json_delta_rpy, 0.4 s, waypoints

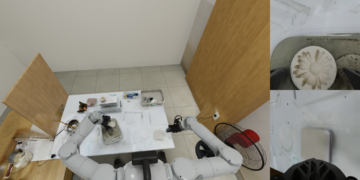R 342 -263 91, 11 61 -79, -14 -77 -62, 0. L 477 254 48, 14 -45 -88, -95 -30 0, 77. Camera -76 45 1201, 64 -4 -76, -8 -100 -1

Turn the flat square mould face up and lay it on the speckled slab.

{"right": {"rotation": {"roll": 0.1, "pitch": 0.0, "yaw": 0.0}}, "left": {"position": {"x": -13.4, "y": 51.0, "z": 67.9}, "rotation": {"roll": 0.1, "pitch": -0.3, "yaw": 0.0}, "grip": 1.00}}
